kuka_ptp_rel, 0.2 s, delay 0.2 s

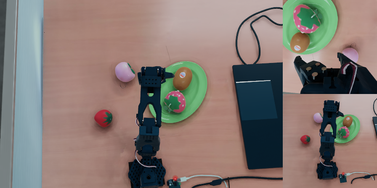R joints 9 1 -13 86 -74, 230 -46 114, 27 -3 -96, -6 100 -4, 70. Camera -338 55 1372, 39 -5 -92, -12 -99 0

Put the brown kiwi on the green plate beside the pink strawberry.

PTP_REL {A1 0.00, A2 -0.04, A3 0.39, A4 -0.27, A5 -0.01}
